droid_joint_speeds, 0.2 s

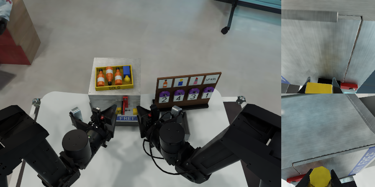R joints 45 108 29 68 18 100, 339 -23 159, 86 46 -23, -26 1 -97, 21. L joints -41 113 23 84 -12 -93, 344 52 162, 87 -47 -14, 15 -1 99, 24. Camera -28 -5 780, 57 -3 -82, -4 -100 1

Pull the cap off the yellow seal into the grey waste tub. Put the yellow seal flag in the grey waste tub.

[0.02, -0.22, -0.30, 0.09, 0.02, 0.01, 1.00, 0.00, 0.00, 0.00, 0.00, 0.00, 0.00, 1.00]
